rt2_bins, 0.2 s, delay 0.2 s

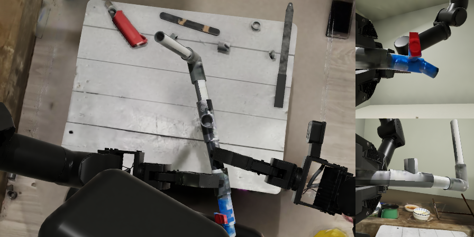R 262 -70 308, 5 100 -6, 12 -7 -99, 26. L 208 -92 302, 16 -96 21, 12 -19 -97, 35. Camera 148 -17 1330, 16 4 -99, 27 -96 0

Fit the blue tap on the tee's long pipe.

0 128 128 128 128 128 128 255 128 128 128 128 128 128 255
